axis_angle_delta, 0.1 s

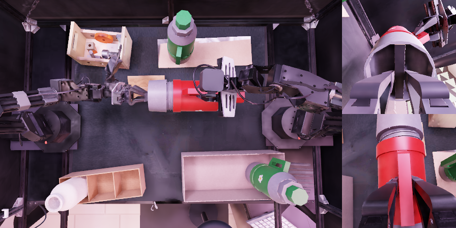R 90 -84 268, 1 64 -76, 100 -1 1, 14. L 88 63 202, -5 -100 2, -37 3 93, 13. Camera -13 -3 857, 7 0 -100, -2 -100 0

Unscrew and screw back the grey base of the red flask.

right rotation: -0.12 0.97 0.22 0.1; gripper: 0.0
left position: 0.0 -1.3 0.1; rotation: -0.28 -0.96 0.03 0.7; gripper: 0.0
